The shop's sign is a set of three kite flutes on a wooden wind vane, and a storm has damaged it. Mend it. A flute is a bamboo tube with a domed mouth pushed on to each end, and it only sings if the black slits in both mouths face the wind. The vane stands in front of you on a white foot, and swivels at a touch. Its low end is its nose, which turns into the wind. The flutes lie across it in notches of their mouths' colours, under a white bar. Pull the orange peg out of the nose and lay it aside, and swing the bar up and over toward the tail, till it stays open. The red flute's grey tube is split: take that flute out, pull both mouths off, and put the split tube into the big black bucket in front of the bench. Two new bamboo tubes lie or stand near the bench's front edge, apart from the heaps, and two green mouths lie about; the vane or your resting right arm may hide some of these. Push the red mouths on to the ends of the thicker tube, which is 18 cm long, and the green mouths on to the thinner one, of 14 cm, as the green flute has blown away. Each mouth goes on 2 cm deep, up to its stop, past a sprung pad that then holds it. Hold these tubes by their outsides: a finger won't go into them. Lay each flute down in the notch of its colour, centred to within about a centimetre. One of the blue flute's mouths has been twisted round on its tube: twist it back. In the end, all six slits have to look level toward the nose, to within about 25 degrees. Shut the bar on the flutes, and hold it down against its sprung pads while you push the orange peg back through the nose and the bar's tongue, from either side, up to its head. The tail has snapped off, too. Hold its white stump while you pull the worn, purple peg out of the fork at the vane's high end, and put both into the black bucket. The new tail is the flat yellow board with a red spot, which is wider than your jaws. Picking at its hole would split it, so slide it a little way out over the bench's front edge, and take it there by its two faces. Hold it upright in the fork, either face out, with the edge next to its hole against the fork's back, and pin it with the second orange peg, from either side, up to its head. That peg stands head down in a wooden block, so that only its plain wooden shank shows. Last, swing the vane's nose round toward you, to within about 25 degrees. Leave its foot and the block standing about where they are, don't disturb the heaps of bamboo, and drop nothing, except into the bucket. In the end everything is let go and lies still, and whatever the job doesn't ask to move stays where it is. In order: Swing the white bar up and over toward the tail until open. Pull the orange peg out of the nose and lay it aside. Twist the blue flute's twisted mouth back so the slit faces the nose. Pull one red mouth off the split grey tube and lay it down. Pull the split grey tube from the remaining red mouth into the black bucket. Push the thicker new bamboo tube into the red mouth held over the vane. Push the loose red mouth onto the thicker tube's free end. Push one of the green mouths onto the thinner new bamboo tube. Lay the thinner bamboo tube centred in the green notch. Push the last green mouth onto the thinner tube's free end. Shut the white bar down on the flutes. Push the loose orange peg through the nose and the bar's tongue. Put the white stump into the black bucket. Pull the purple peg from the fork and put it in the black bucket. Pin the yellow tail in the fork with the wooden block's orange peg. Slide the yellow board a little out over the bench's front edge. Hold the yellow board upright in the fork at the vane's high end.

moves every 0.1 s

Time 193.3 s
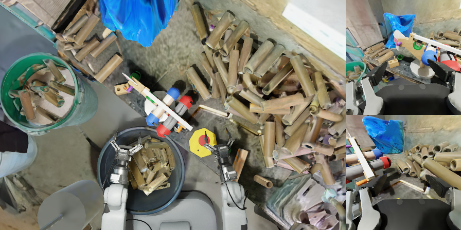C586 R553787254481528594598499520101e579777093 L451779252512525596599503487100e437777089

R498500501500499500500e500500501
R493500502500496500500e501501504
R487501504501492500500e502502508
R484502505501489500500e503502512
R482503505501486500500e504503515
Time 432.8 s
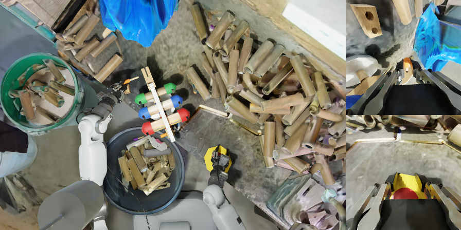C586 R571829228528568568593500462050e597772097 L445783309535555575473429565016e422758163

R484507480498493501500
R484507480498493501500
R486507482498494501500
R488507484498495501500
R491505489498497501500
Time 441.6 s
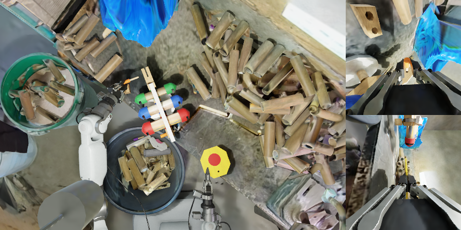C586 R548807203499500600500400500004e591756063 L445783309535555575473429565016e422758163

R502500500
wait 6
R498492507501499502497
R496485513502499505497
R492469527505498510497
R488458537507496513497
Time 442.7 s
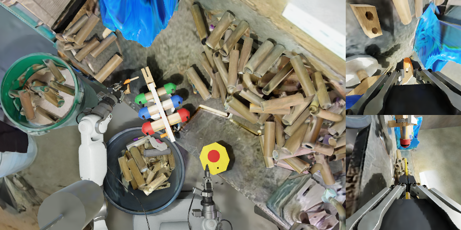C586 R545800210496497600511401497004e591758066 L445783309535555575473429565016e422758163

R486449544508495514497
R486447545508495515497
R485445545507495516497
R486446545506495516497
R484446545505494516497
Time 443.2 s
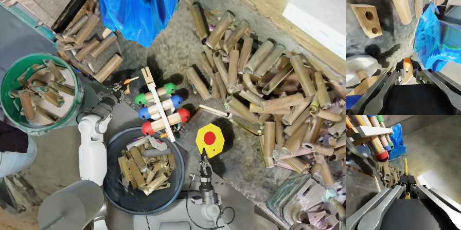C586 R537776232489486598539408491004e589768080 L445783309535555575473429565016e422758163

R482448546504494516497
R478450546502494516497e493522547
R474453547501493516497e492521553
R466458546500492516497
R463463547498493516497
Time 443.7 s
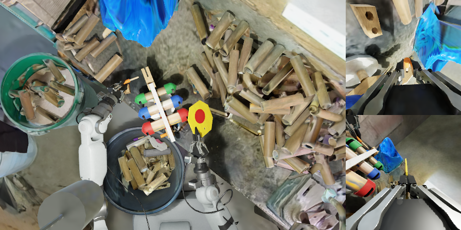C586 R526756253483483597563422497004e584778100 L445783309535555575473429565016e422758163

R460468547496493515497
R460468547495494515497e483507566
R460470548493494515497e486501570
R457470548492493513497
R457476549490494514497
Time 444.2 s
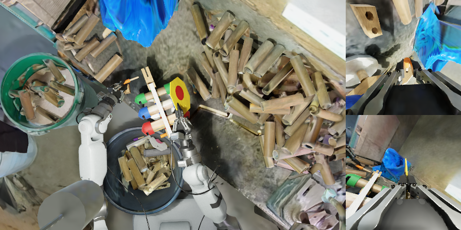C586 R503741279475492597583446517004e568780134 L445783309535555575473429565016e422758163

R458481550488495514497e469486564
R461491553486496513497e474480564
R460495554486496512497
R457500554484497512497
R460503555483498511497e498454572
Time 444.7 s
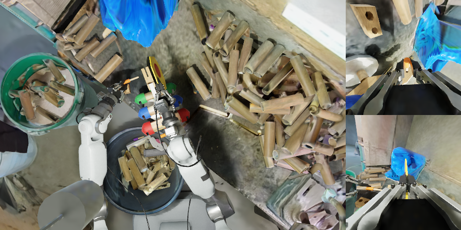C586 R484738302469510595591474532004e555770162 L445783309535555575473429565016e422758163

R459502555483498509497e501442573
R462503555483499507497
R469506547486500505497
R476508539489500504497
R488510524493500501497
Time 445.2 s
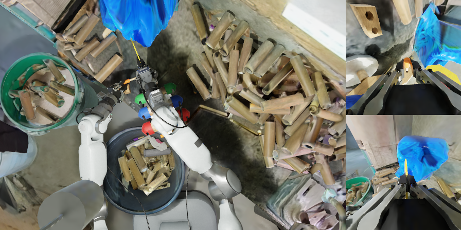C586 R464741326462531587592501539004e553739193 L445783309535555575473429565016e422758163

R499509513498501498497e502476513
R500506504
R501504502
R501499502
hold
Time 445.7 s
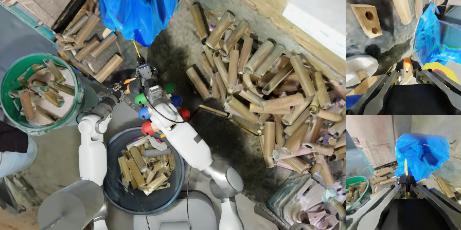C586 R464743328463532587592501539004e554734196 L445783309535555575473429565016e422758163

hold
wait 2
R500503500
R499506499
R499508499
R499510499e507493504
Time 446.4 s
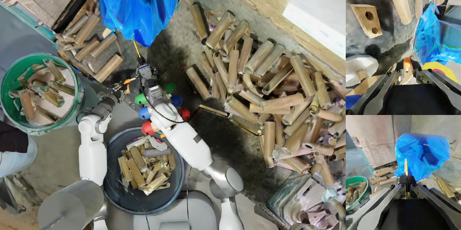C586 R463744328463532587592501539004e554734196 L445783309535555575473429565016e422758163

R499508499e508491505
R502506501
R502506501
R501507500
R501508500
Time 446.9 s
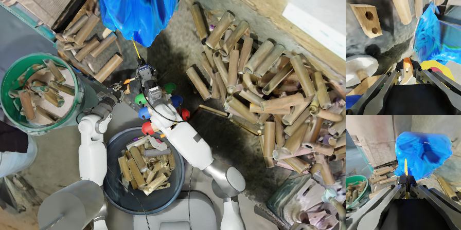C586 R463747328463532587592500539004e556732197 L445783309535555575473429565016e422758163

R501509500e505495503
R501509500e505493503
R502509500
R503510500
R503511500
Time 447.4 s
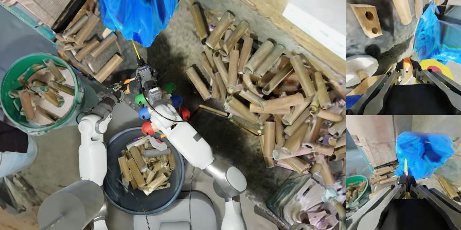C586 R463748328463531587592501539004e557731198 L445783309535555575473429565016e422758163

R503514499
R502516498
R500500500500500500497
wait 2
R500503499
R500503499
R500501500
R500499499
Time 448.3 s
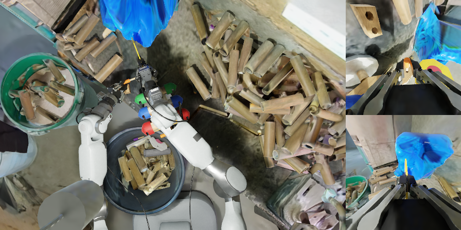C586 R463749328463530588592500539004e557731198 L445783309535555575473429565016e422758163

R500495499
R500492499499500499497
R500490500e505488505
R501488500499500500497e506487505
R501488500
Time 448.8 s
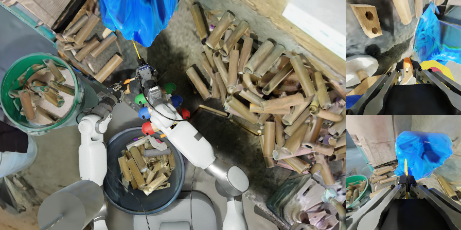C586 R463746328463533587592500539004e558728199 L445783309535555575473429565016e422758163

R499490500
R499495500
R500496500
R500497500
R500497501
R500497501
R500497501
hold
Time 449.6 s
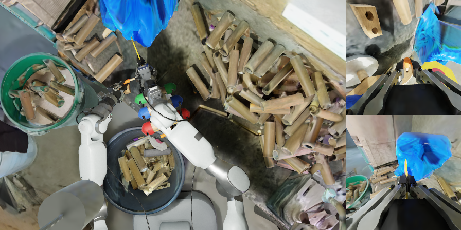C586 R463745328463533587592500539004e558727199 L445783309535555575473429565016e422758163

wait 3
R500503500
R500506500
R500506500
R499508499
R499508499e502496501
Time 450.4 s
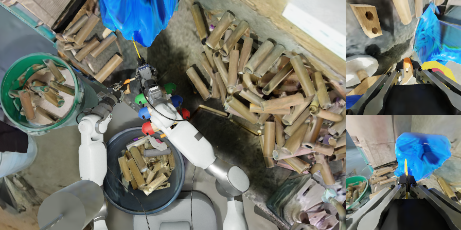C586 R464745328463532587592500538004e558727199 L445783309535555575473429565016e422758163

R499509498e502496502
R501508500
R502507501
R501508500
R499509499
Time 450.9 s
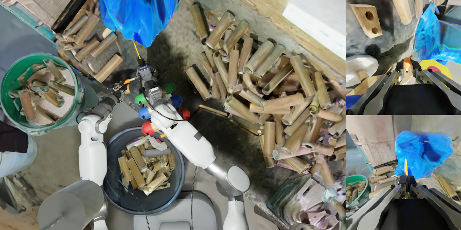C586 R464749328463532587592500539004e559727199 L445783309535555575473429565016e422758163

R499510499
R499510499
R499510498e501497501
R499510498e502496502
R500508499
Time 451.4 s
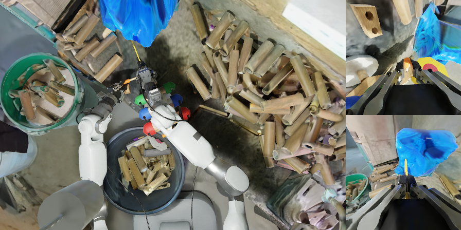C586 R463753327463532587592501539004e559727199 L445783309535555575473429565016e422758163

R502507500
R502508500
R502509499
R502510499
R501510499
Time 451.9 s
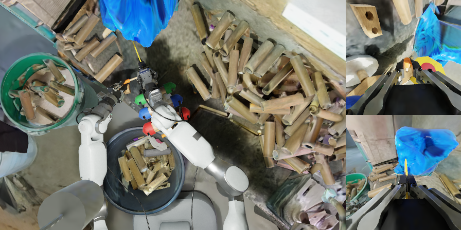C586 R463755327463532587592501539004e559727199 L445783309535555575473429565016e422758163

R501509499
R501510499
R500510498
R500509498e501497501
R500509498e501497501
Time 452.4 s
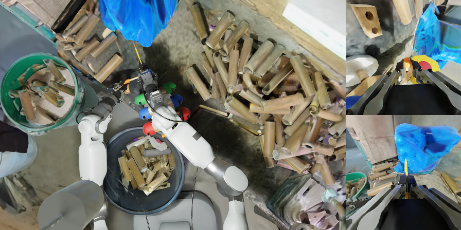C586 R463759327463532587592501539004e559728199 L445783309535555575473429565016e422758163

R501508499
R502509500
R502510500
R501510499
R499509498
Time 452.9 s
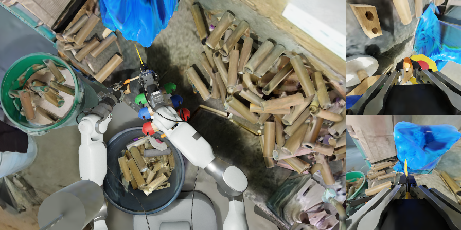C586 R464762327463532587592500538004e559729198 L445783309535555575473429565016e422758163

R499509498
R499509498
R500509498
R499509497
R499510498
